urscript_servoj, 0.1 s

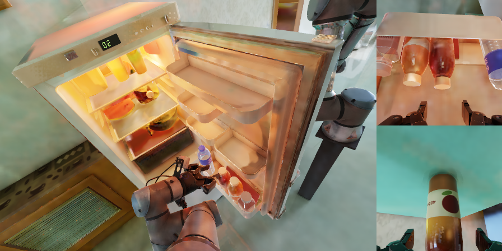R joints 35 -72 141 -191 -36 -51, 538 -617 137, 85 20 -49, -23 97 0, 88. L joints 57 -85 145 -185 -141 49, 304 166 183, -12 -85 -50, 99 -14 -1, 53. Camera 12 381 808, 62 -39 -68, -69 -67 -25
servoj([0.6028, -1.2540, 2.4531, -3.3286, -0.6353, -0.8976]) # right
rq_move(0) # right
servoj([1.0013, -1.4907, 2.5323, -3.2245, -2.4686, 0.8497]) # left
rq_move(101) # left

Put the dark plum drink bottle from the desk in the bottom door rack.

servoj([0.6469, -1.1923, 2.4182, -3.4014, -0.6608, -0.8393]) # right
rq_move(1) # right
rq_move(100) # left
